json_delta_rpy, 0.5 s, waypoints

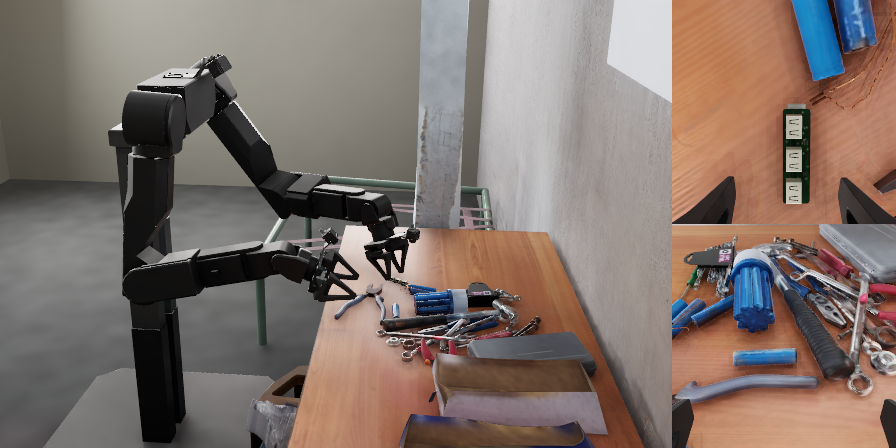R 442 -221 85, 93 3 -37, 3 -100 0, 100. L 527 -4 25, 30 -18 -94, -53 -85 0, 55. Camera 583 -1760 794, -11 93 -34, 99 11 0

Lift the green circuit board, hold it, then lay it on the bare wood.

{"left": {"position": {"x": -1.4, "y": -2.5, "z": -11.7}, "rotation": {"roll": -0.3, "pitch": 0.3, "yaw": -0.6}, "grip": 0.56}}
